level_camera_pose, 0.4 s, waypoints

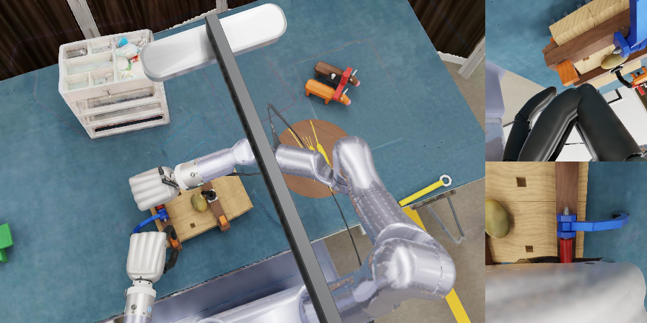R -207 1196 358, 0 100 0, -91 0 -42, 12, tips -11 99 107, -31 108 138, -31 74 86, -43 74 67, -58 71 57. L -154 1178 242, 68 67 31, -8 -35 93, 21, tips 19 97 114, 44 111 140, 34 77 77, 47 83 63, 62 81 51. Camera 1262, 0 94 35, 100 0 0
R448799339500600500409500458012t500500500i500500500m500500500r500500500l500500500 L462795310568567531492465593021t500500500i500500500m500500500r500500500l500500500

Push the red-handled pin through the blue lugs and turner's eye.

R448799339500600500409500458000i500501500 L462797312567568532492464593026
